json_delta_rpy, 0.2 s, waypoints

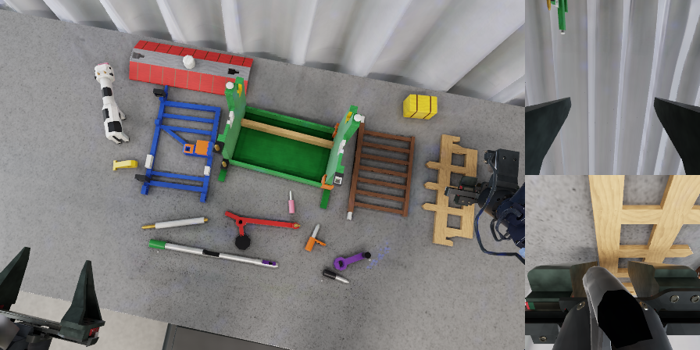R 528 -444 17, 49 2 -87, -1 100 1, 39. L 246 248 290, 100 -2 -9, 2 100 -5, 86. Camera 311 -16 768, 21 3 -98, 18 -98 1

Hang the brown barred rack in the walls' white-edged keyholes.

{"right": {"position": {"x": -2.1, "y": 5.7, "z": 19.0}, "rotation": {"roll": -1.7, "pitch": 0.6, "yaw": 2.8}, "grip": 0.46}, "left": {"position": {"x": 0.0, "y": 0.0, "z": -0.1}}}
